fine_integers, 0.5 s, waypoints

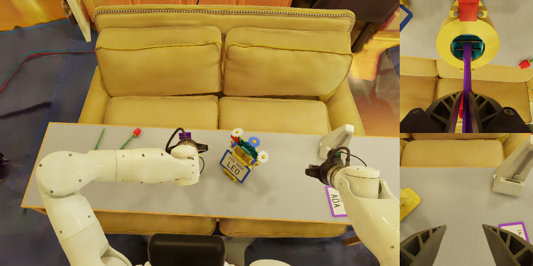R 386 -434 469, 50 -1 -87, -2 -100 0, 44. L 486 46 451, 60 7 -79, -13 99 -1, 10. Camera 12 -34 1450, 46 2 -89, 4 -100 -1
38622,-43430,46910,30329,-310,8080,4365,48601,4555,45085,-1623,24840,451,971

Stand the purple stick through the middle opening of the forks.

38625,-43404,46914,30344,-292,8083,4444,48360,4518,43336,-1595,24894,479,0
